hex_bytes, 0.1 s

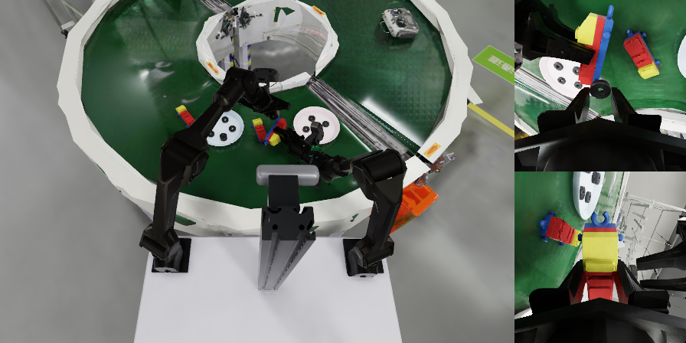R 81 831 591, -65 21 74, -32 -95 -1, 31. L 62 777 628, 38 89 25, -89 28 35, 27. Camera 936, 1 88 47, 100 -1 0

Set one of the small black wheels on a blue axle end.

800800800800800800D3D8058037FF800800800CF3
